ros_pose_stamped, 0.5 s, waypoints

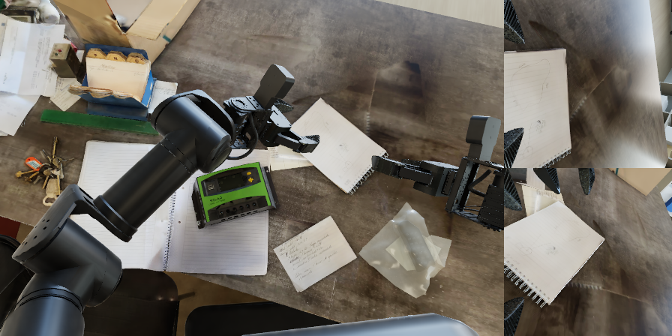R 432 -260 79, 59 44 -67, 7 -86 -50, 95. L 539 -118 57, 29 -73 -62, -86 -49 17, 95. Camera 158 41 800, 35 -2 -94, -6 -100 0
right_pose: {position: {x: 0.4315, y: -0.2595, z: 0.0793}, orientation: {x: -0.914, y: 0.049, z: -0.310, w: 0.259}}
right_gripper: {position: 0.0946}
left_pose: {position: {x: 0.5385, y: -0.1180, z: 0.0574}, orientation: {x: 0.794, y: -0.421, z: 0.335, w: 0.283}}
left_gripper: {position: 0.0946}

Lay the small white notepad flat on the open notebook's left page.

right_pose: {position: {x: 0.4270, y: -0.2597, z: 0.0753}, orientation: {x: -0.916, y: 0.045, z: -0.305, w: 0.256}}
left_pose: {position: {x: 0.5385, y: -0.1179, z: 0.0573}, orientation: {x: 0.794, y: -0.421, z: 0.335, w: 0.283}}
